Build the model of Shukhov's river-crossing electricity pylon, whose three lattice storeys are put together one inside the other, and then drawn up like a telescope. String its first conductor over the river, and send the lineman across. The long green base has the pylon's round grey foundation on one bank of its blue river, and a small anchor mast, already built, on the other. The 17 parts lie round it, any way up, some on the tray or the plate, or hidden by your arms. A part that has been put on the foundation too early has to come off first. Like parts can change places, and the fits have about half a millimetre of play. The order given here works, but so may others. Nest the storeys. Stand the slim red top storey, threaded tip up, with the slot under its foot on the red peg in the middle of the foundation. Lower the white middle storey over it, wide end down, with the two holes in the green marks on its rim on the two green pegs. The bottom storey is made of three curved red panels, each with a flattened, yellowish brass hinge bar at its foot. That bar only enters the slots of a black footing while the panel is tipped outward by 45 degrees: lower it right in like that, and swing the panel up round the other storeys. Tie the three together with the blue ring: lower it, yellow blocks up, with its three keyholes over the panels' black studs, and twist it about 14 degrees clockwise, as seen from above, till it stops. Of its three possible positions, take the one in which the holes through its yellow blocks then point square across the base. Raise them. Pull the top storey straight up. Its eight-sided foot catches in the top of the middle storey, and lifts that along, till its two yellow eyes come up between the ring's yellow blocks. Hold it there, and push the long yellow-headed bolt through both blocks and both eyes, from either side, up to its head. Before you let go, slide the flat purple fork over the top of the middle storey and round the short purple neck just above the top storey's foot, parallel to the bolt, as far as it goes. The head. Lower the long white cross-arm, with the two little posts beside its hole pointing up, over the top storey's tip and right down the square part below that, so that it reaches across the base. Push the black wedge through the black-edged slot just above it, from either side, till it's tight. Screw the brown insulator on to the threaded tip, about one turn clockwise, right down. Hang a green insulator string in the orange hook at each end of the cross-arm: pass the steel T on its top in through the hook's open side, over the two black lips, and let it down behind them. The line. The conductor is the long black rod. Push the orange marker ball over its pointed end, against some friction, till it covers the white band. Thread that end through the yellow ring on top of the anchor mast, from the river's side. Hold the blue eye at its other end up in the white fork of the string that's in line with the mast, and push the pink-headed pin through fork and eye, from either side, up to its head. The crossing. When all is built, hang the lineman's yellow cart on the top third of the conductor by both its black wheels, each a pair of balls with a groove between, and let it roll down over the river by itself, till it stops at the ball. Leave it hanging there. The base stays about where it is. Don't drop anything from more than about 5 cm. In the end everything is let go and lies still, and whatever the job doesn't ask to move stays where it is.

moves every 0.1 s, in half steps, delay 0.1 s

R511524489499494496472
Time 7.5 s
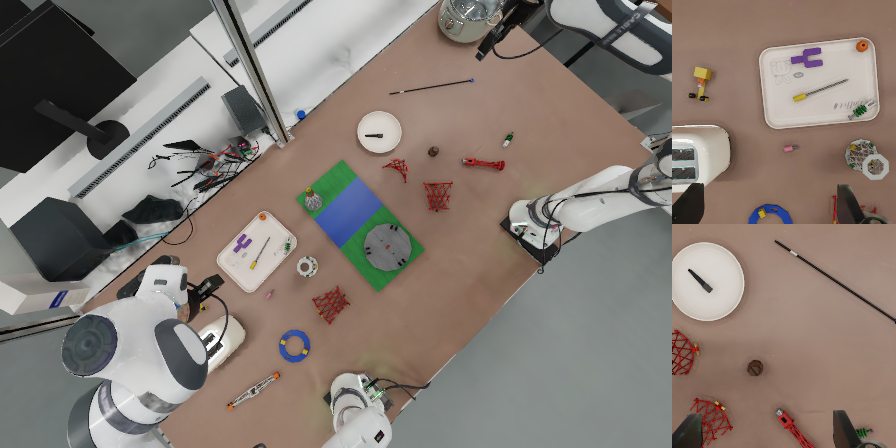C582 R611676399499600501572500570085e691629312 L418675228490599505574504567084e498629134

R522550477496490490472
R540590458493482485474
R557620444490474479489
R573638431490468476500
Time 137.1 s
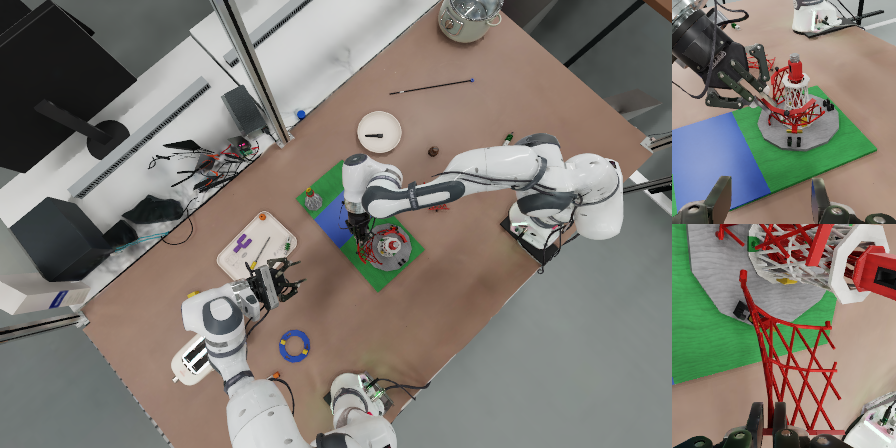C582 R523756265508577437564447444009e633671305 L473729242579553532533507406054e492634145

R500518503
R500518503
R497514503
R496510501
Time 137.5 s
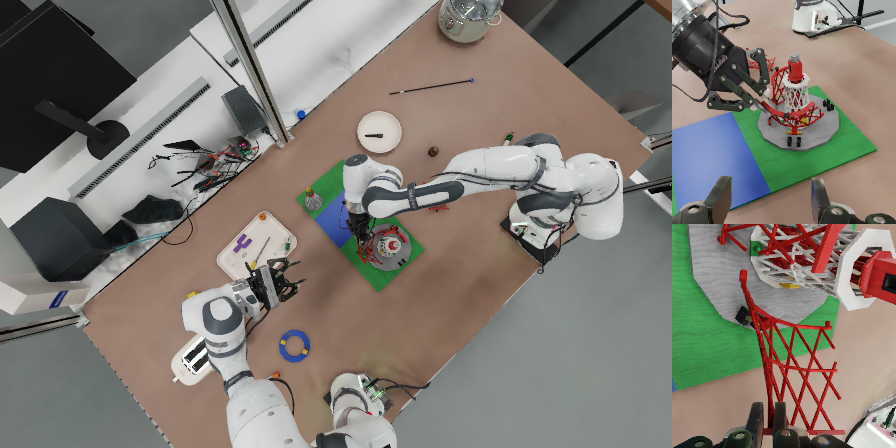C582 R524758266508577437564447444009e633671305 L473729242579553532533507406054e492634145

R494506500
R494506500
R494506500
R494506500
R496506499
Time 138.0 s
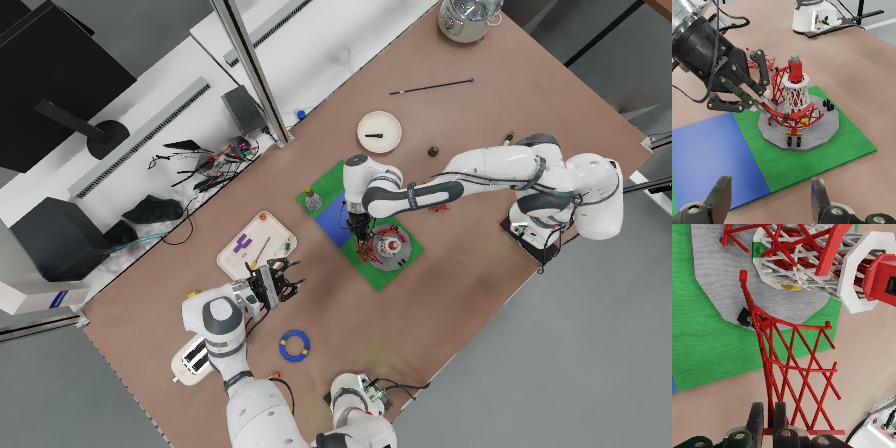C582 R524759266508577437564448444009e633671305 L473729242579553532533507406054e492634145

R496506499
R496504499
R496504499
R496500499
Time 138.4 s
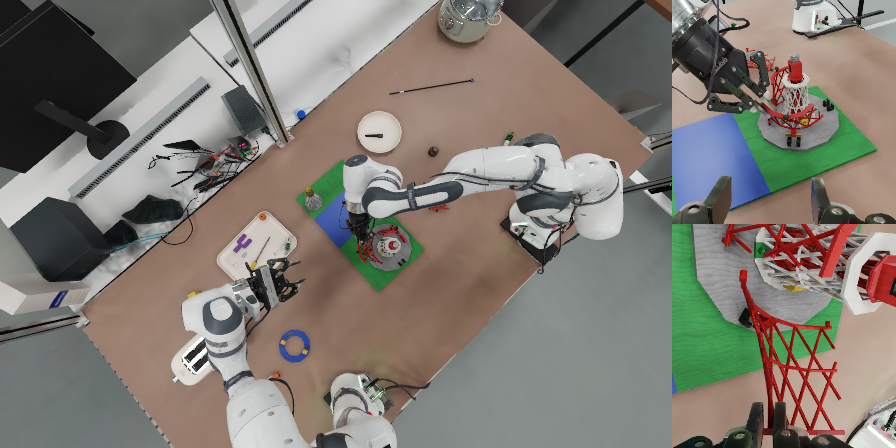C582 R524759266508577437565448444009e633671305 L473729242579553532533507406054e492634145

R496498499
R496496499
R496496499
R496496499
R496496499
R496498499
hold
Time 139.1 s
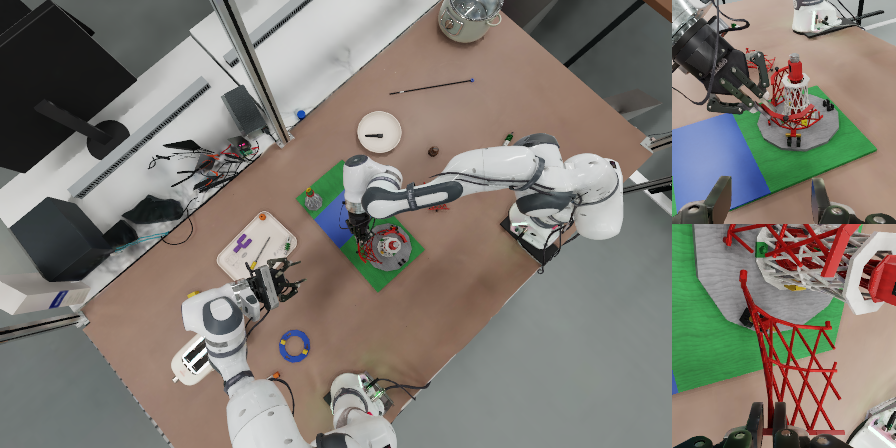C582 R524759266508577437565448444009e633672305 L473729242579553532533507406054e492634145

hold
hold
hold
hold
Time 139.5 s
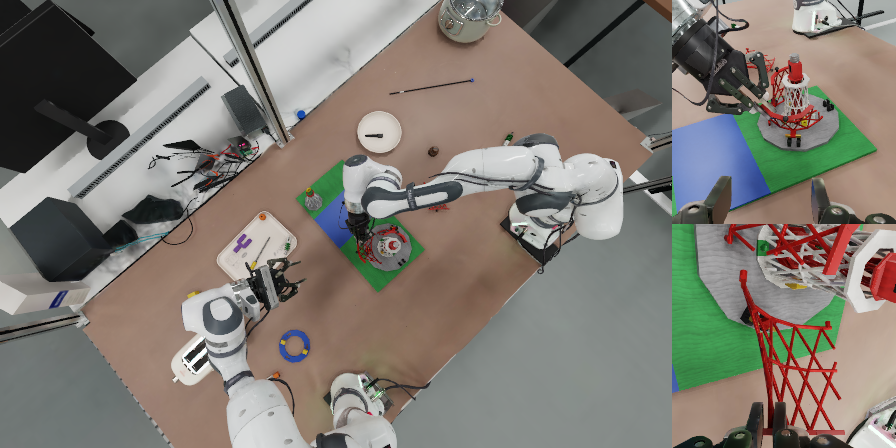C582 R523760266508577437565448444009e633672305 L473729242579553532533507406054e492634145

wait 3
R501502499
R503506500
R503512500
R503516500
R503516500
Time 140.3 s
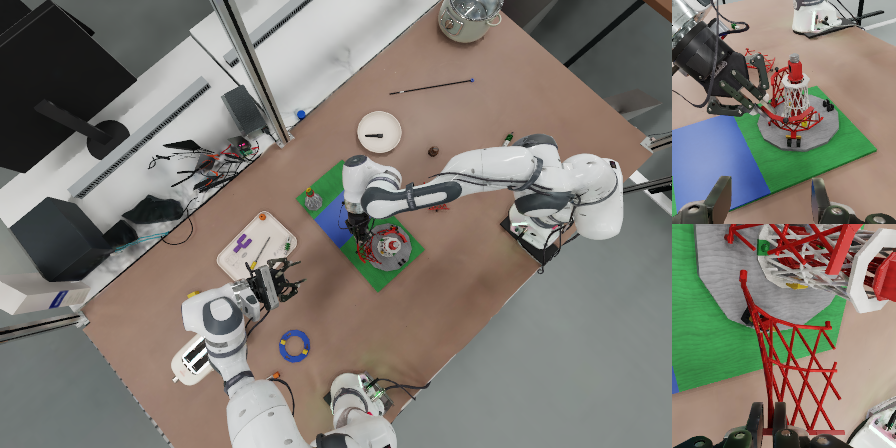C582 R523761266508577436565448445009e632672305 L473729242579553532533507406054e492633145

R500518500
R501520501
R501524501
R503522500
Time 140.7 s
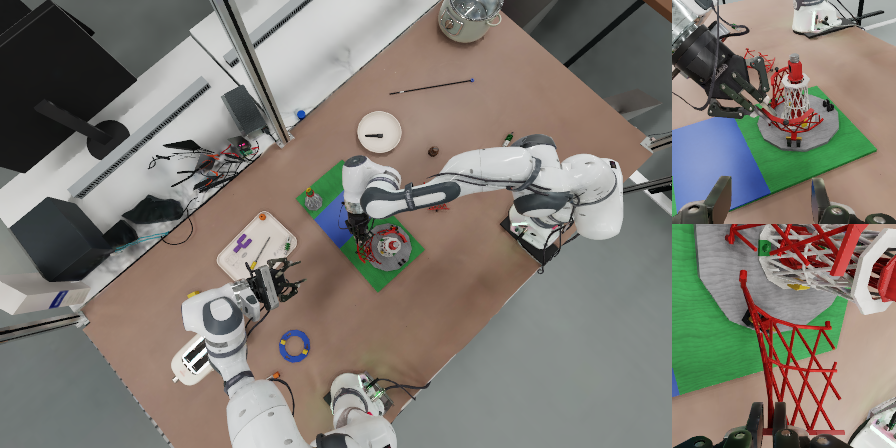C582 R523762266508577436564447444009e632673305 L473729242579553532533507406054e492633145

R501516501
R501510501
R500506500
R500506500
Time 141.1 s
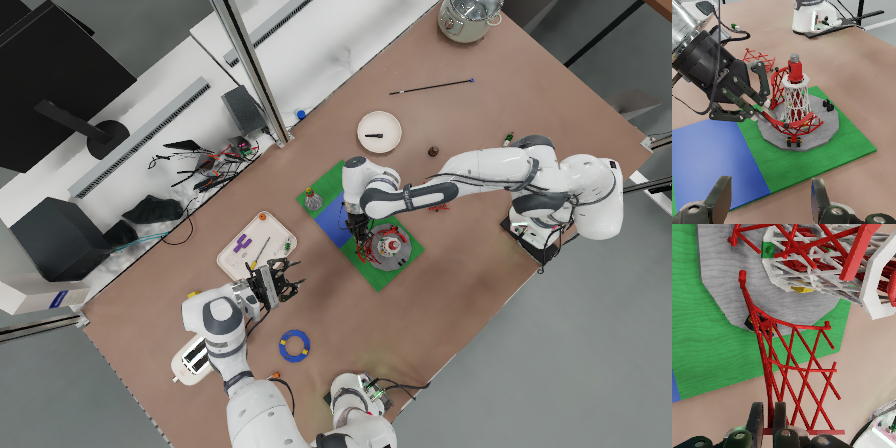C582 R523763266508577436564447445009e632674305 L473729242579553532533507406054e492633145

R500506500
R500506500
R500506500
R500506500
R501506501
R501506501
R501506501
R501506501
R501506501
R501504501
R503504500
R503504500
R503504500
R503504500
